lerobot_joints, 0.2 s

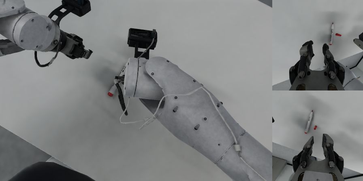R joints -7 -82 -7 -82 6 50 58, 391 74 101, 13 17 -98, 42 -90 -10, 29. L joints 33 -22 -16 -107 -12 24 -42, 387 249 93, 24 -33 -91, -5 -94 33, 30. Camera 218 -14 1045, 15 9 -98, 50 -87 0
{"right_j1.pos": -7.0, "right_j2.pos": -81.9, "right_j3.pos": -7.4, "right_j4.pos": -82.2, "right_j5.pos": 5.7, "right_j6.pos": 49.7, "right_j7.pos": 57.6, "right_grip.pos": 24, "left_j1.pos": 33.3, "left_j2.pos": -22.2, "left_j3.pos": -15.5, "left_j4.pos": -106.7, "left_j5.pos": -12.4, "left_j6.pos": 23.9, "left_j7.pos": -42.3, "left_grip.pos": 25}

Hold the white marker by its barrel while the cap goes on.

{"done": true}
